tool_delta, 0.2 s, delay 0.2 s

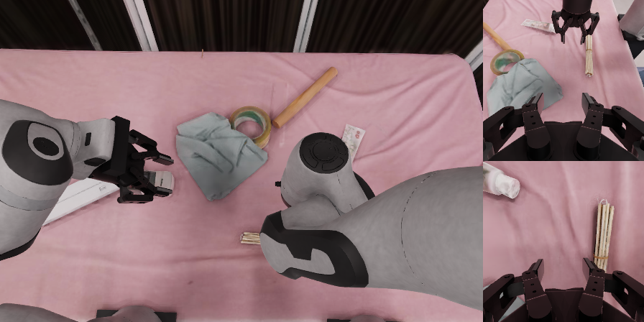R 121 806 199, 0 100 0, -4 0 -100, 54. L -146 681 230, 67 74 1, 2 0 -100, 54. Camera 871, 1 93 36, 100 -1 0

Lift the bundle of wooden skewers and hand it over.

R509553488498527505500 L485500487500500500501
